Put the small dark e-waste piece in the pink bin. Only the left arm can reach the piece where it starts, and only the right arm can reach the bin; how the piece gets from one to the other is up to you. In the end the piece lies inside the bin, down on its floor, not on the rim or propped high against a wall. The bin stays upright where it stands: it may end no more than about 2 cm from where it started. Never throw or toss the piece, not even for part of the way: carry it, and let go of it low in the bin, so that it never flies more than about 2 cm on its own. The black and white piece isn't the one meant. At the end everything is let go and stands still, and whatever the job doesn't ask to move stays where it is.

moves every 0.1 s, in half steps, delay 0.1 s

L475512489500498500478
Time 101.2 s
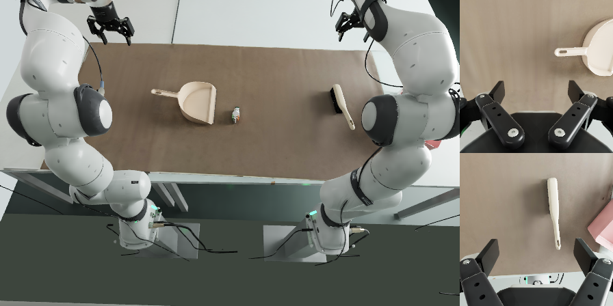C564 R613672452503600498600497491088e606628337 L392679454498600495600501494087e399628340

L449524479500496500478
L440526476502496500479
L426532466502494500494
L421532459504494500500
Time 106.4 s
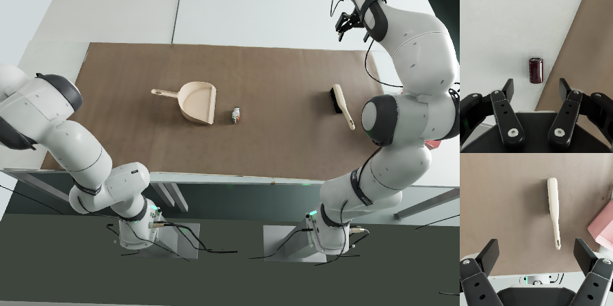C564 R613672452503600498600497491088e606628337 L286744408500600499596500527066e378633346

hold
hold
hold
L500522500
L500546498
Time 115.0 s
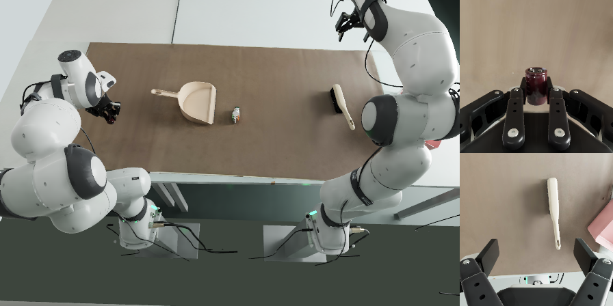C564 R613672452503600498600497491088e606628337 L374734408497600500599503511028e403630297

L612490495500502492490
L612490495500502492490
L612492495500504492490
L614492495500504492490
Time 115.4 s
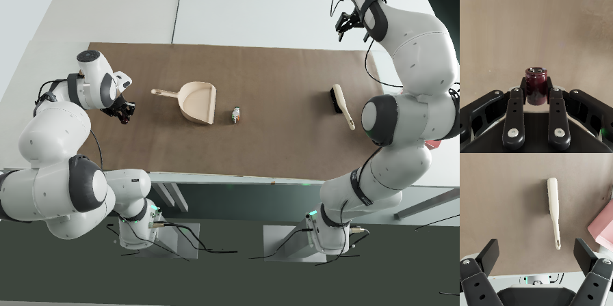C564 R613672452503600498600497491088e606628337 L388734407497600500600503509028e403631294

L614492495500504492490
L614492495500502494490
L614492495500502494490
L614492493500502492490
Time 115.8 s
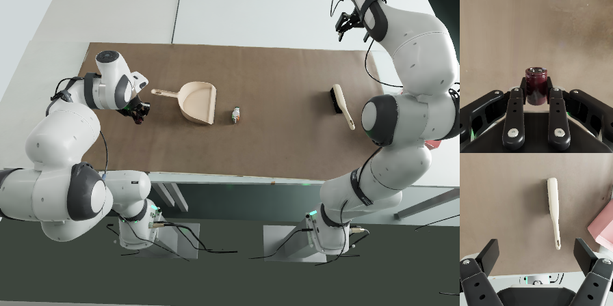C564 R613672452503600498600497491088e606628337 L403734407497600500600503506028e403632292

L614492495500504492490
L612490497500504492490
L614488501500504492490
L617488507498504492490
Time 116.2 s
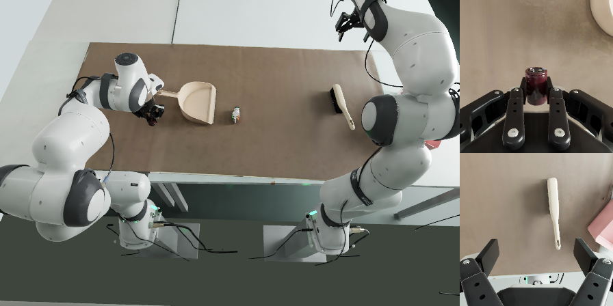C564 R613672452503600498600497491088e606628337 L419735405496600501600504503028e402632292

L619488509498504492490
L623492511496504492490
L625496512495504490490
L629500514493504490490
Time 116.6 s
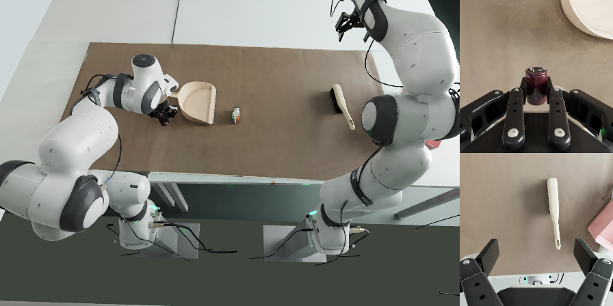C564 R613672452503600498600497491088e606628337 L431733405496600503600504501028e402632292

L629502516493504490490
L631502516491504491490
L633502514491504491490
L635504514491504491490
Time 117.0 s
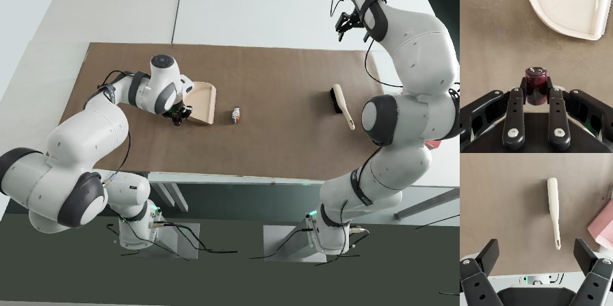C564 R613672452503600498600497491088e606628337 L445733405495600504600505498028e404630297

L637504512491504489490
L637504510491504489490
L637504510489504489490
L637504508489504491490
